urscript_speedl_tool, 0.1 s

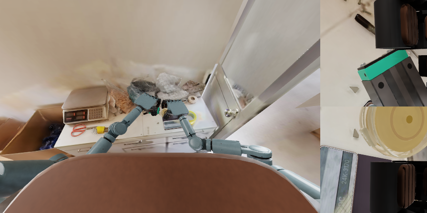R 36 568 415, -33 94 3, -10 0 -100, 58, tips -66 -67 111, -87 -139 119, -64 -151 116, -14 -82 62, 5 -92 53. L -35 566 438, 4 100 -1, 16 0 99, 41, tips -69 76 105, -81 135 115, -53 135 111, -12 83 61, 8 92 53. Base. Camera 741, 0 77 64, 100 0 0

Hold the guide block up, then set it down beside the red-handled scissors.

speedl(in_tool([0.000, 0.000, 0.000, 0.00, 0.00, 0.00]), a=5) # right
rq_move(202) # right
set_thumb([0.000, 0.000, 0.000]) # right
set_index([0.000, 0.000, 0.000]) # right
set_middle([0.000, 0.000, 0.000]) # right
set_ring([0.000, 0.000, 0.000]) # right
set_little([0.000, 0.000, 0.000]) # right
speedl(in_tool([0.000, 0.000, 0.000, 0.00, 0.00, 0.00]), a=5) # left
rq_move(229) # left
set_thumb([0.000, 0.000, 0.000]) # left
set_index([0.000, 0.000, 0.000]) # left
set_middle([0.000, 0.000, 0.000]) # left
set_ring([0.000, 0.000, 0.000]) # left
set_little([0.000, 0.000, 0.000]) # left
set_base([0.027, 0.041, 0.04])
